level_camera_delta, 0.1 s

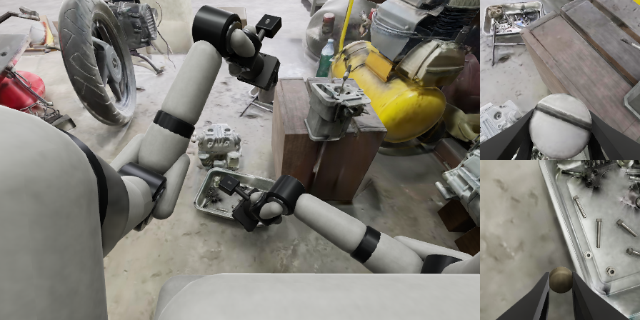R -5 609 348, -40 87 28, 58 0 82, 19. L 67 300 556, 46 66 59, 79 -1 -61, 43. Base. Camera 723, 0 73 68, 100 1 0

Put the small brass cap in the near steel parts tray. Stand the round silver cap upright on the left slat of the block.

R500500500500500500487 L502496503500500500489 B500500500
